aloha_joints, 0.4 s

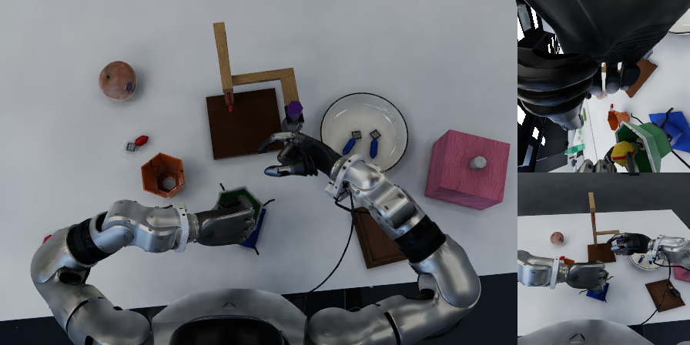R joints -43 -76 42 -19 77 32 13, 282 -53 225, -28 95 -11, -89 -22 41, 37, tips -14 -72 137, -13 -122 135, 0 -77 86, 15 -79 83, 27 -83 74. L joints -36 46 -32 -38 62 -49 -24, 216 0 165, 58 -13 -80, -28 -96 -5, 25, tips 0 77 132, -2 116 131, 6 81 80, 21 84 75, 35 84 71. Camera 69 -38 956, 26 0 -97, -1 -100 0
[-0.636, 0.811, -0.563, -0.655, 1.073, -0.847, -0.418, 0.28, 0.000, 0.077, 0.132, -0.002, 0.116, 0.131, 0.006, 0.081, 0.080, 0.021, 0.084, 0.075, 0.035, 0.084, 0.071, -0.743, -1.324, 0.727, -0.336, 1.349, 0.555, 0.235, 0.42, -0.014, -0.072, 0.137, -0.013, -0.122, 0.135, 0.000, -0.077, 0.086, 0.015, -0.079, 0.083, 0.027, -0.083, 0.074]

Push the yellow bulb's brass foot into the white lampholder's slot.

[-0.610, 0.802, -0.563, -0.656, 1.121, -0.852, -0.389, 0.12, 0.000, 0.077, 0.133, -0.002, 0.116, 0.131, 0.006, 0.081, 0.079, 0.021, 0.083, 0.075, 0.035, 0.084, 0.071, -0.743, -1.323, 0.727, -0.336, 1.349, 0.555, 0.235, 0.46, -0.013, -0.073, 0.137, -0.013, -0.121, 0.135, 0.000, -0.077, 0.086, 0.015, -0.079, 0.083, 0.027, -0.083, 0.074]
